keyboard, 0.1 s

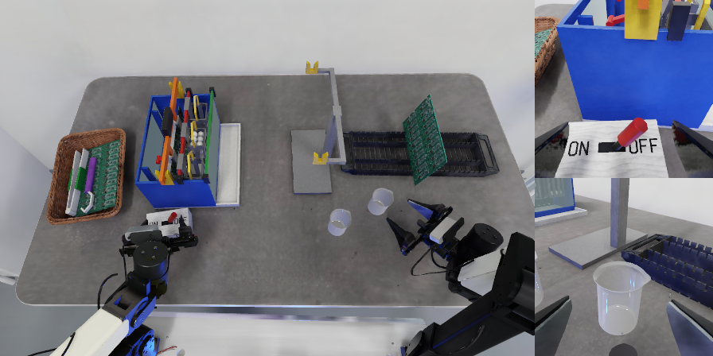R 320 794 329, -62 18 76, 78 -1 63, 74. L -265 757 290, -12 43 90, 99 0 14, 79. Camera 870, -2 88 48, 100 2 0

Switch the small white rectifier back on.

L> a3 f9 w9
